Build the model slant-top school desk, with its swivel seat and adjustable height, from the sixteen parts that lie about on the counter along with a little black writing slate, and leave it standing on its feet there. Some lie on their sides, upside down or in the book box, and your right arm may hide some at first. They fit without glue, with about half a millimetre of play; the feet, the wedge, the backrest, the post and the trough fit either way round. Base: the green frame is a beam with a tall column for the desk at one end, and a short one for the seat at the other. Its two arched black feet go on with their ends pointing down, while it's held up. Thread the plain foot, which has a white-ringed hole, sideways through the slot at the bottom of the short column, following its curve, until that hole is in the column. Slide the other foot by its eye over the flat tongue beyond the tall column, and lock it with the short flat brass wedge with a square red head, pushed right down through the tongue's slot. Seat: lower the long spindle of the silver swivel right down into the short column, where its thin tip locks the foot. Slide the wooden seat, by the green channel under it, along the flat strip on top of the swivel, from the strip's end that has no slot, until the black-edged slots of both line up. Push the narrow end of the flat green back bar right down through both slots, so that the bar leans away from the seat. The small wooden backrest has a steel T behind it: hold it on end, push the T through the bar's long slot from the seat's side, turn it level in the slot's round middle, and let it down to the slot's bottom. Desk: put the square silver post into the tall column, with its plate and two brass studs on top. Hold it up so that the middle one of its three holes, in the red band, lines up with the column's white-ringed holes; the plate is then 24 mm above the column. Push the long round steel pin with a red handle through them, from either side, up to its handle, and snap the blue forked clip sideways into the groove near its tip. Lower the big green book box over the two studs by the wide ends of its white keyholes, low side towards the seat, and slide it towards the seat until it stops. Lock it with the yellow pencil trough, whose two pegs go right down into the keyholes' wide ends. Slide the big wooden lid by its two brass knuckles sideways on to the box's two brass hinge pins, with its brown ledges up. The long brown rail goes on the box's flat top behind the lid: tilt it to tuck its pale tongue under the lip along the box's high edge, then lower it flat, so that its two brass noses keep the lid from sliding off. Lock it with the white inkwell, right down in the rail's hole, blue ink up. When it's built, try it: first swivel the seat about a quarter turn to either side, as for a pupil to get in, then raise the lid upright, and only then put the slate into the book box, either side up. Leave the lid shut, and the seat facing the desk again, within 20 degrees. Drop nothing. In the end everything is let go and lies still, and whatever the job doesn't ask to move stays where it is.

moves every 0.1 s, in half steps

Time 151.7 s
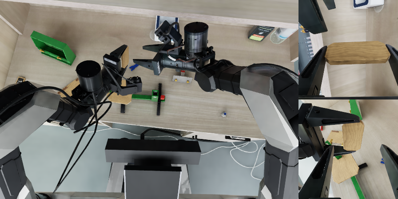C576 R490645320411534531544539581061 L482654322546539580492591460075

R494498498
R494500496
R494500496
R494500496
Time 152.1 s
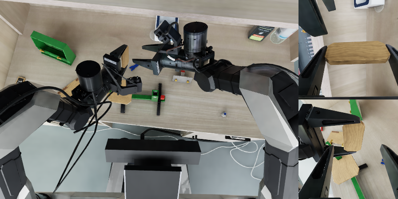C576 R489644320411534531544539581061 L482654322546539580492592461075

hold
hold
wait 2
R488502505500498498500
R476506507
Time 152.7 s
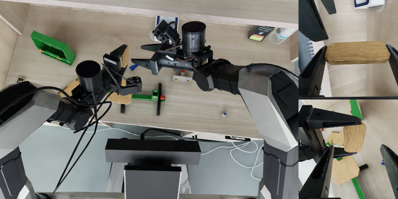C576 R488644320411534531544539581061 L482653322546538580492592461075

R464510510
R461516510
R464518510
R472516508
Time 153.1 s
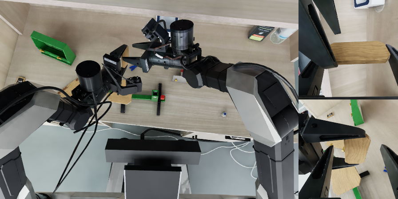C576 R481646322411534531543538582061 L482653322546538580492592461075

R482512505
R488506503
R492504502
R494502502
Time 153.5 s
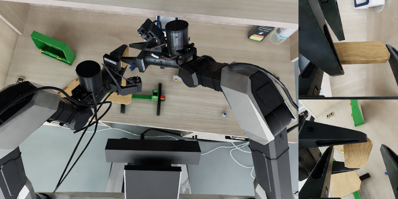C576 R479647323411535531543538582061 L482653322546538580492592461075

R498502500498500498460
R500500500498500498460
R500498500500500500460
R500498502500500500466
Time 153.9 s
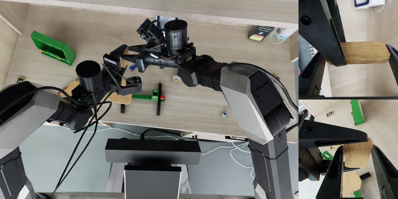C576 R479648323412536530543539581035 L482653322546538580492592461075

R500498500500500500466
R500498502500500500466
hold
hold
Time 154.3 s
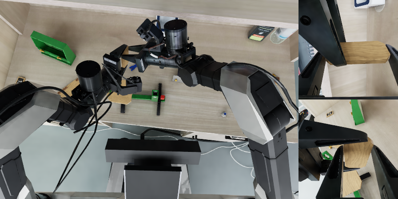C576 R479648323412536530543539581035 L481653322545538580492592461075

hold
hold
L500502498500500500514
L500500500500500500507
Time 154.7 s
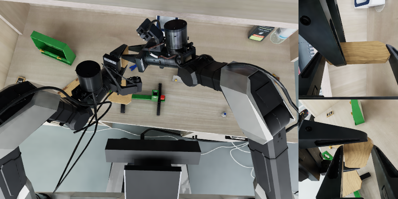C576 R479648323412536530543539581035 L481653322545538580492592461079

L500502500500500500505
hold
hold
hold
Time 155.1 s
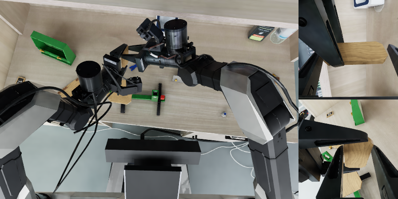C576 R479648323412536530543539581035 L482654322545539580492592461083

L491492488
L485484477
L478478463496500496500
L474472457491498490500
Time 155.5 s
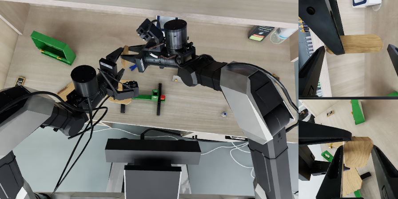C576 R479648323412536530543539581035 L479652317546539580493591459083

L472482463471494476500
L474496469452492463500
L469498478446486461500
L465498480446484461500
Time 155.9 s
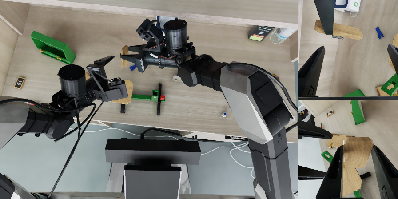C576 R479648323412536530543539581035 L474653310553553566517570430083

L467494482448482461500
L465498482446478465500
L465500482444476467500
L467500482444476467500
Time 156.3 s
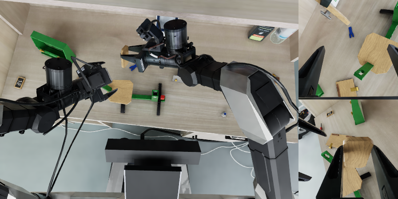C576 R479648323412536530543539581035 L469653304560562550543529414083

L467502484444474469500
L469504484444472471500
L469506488444472471500
L471508490444470473500
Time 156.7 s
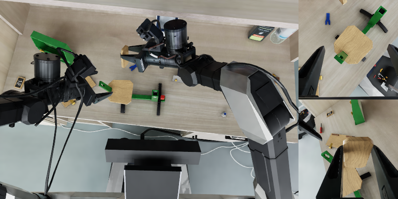C576 R479648323412536530543539581035 L465655300565566537558488419083

L472512494445470475500
L475516491445472475500
L476518495447472479500
L480518497451474481500
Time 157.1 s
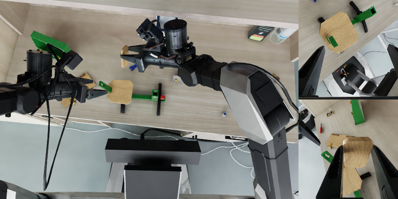C576 R479648323412536530543539581035 L460657298572566523566446448083

R489512479510490493490 L482516501451474481500
R476524459519480485490 L482518501449472481500
R458542432527466474490 L482520503445470479500
R449552415530458470490 L482522505441468479500
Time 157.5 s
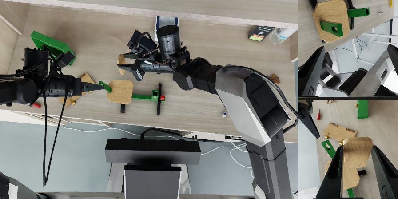C576 R475651317412541524535522591035 L458660297577562515563425481083

R445556413528458470490 L480524509439468479500
R443552419529462472490 L483522511439470479500
R453534451517476483490 L483522515439470479500
R465520478504490494490 L485520517441468479500
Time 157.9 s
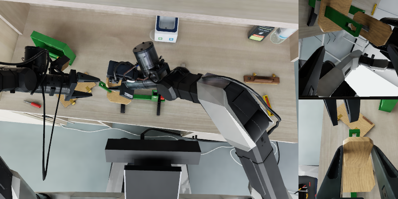C576 R465661302416553511513500599035 L456664299584554506550418529083

R478510497 L485520521441468479500
R488508501 L485520521441470477500
R492506500 L485516521449476481500
R494504500 L487514519457480484500
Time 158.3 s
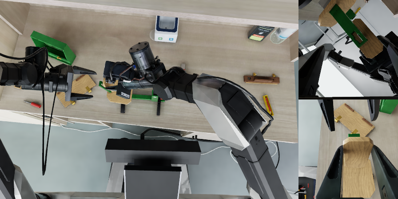C576 R463662303416553512513499599035 L453667302591541504526435572083

R496502498 L491508515473488491500
R498502496 L493504510486492495500
R498500496 L494500506492494496500
R498500496 L496500506494496498500
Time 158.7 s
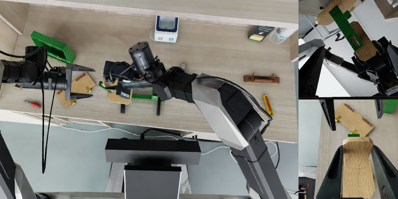C576 R463662303416553512513499599035 L453668304592538504520442579083

R498500496 L496500504
hold
hold
hold
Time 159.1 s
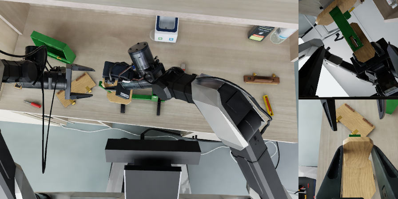C576 R462662303416553511513499599035 L452668304592538504520443580083

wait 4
R496500498
R494500498496498500490
R492502498
R494502500
